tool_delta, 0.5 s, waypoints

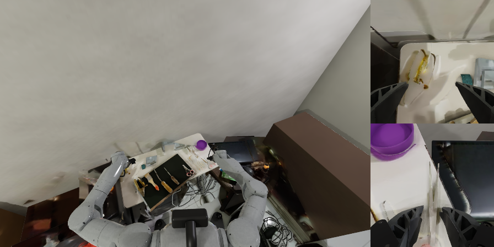R 242 1158 686, -3 87 50, 100 0 5, 31. L -442 1049 573, -16 90 40, 93 0 38, 73. Camera 1169, 0 72 69, 100 0 0

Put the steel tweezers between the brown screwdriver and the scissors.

R501500500500500500469 L500501501500500500501
